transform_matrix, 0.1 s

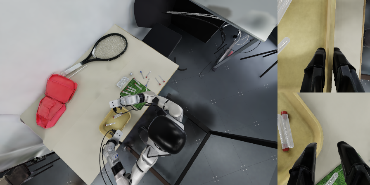R 351 39 94, 41 35 -84, 79 -60 14, 30. L 210 190 50, 12 -54 -83, -99 -8 -9, 5. Camera 162 23 880, 15 -19 -97, -79 -61 0
right matrix: 0.451 0.792 0.412 0.351 0.721 -0.595 0.354 0.039 0.526 0.137 -0.839 0.094; gripper: 0.030
left matrix: 0.015 -0.993 0.119 0.210 -0.835 -0.078 -0.545 0.190 0.550 -0.091 -0.830 0.050; gripper: 0.005

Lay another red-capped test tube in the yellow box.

right matrix: 0.572 0.631 0.524 0.355 0.541 -0.770 0.337 -0.020 0.616 0.091 -0.782 0.096; gripper: 0.038
left matrix: 0.016 -0.993 0.120 0.210 -0.834 -0.080 -0.545 0.190 0.551 -0.091 -0.830 0.050; gripper: 0.000
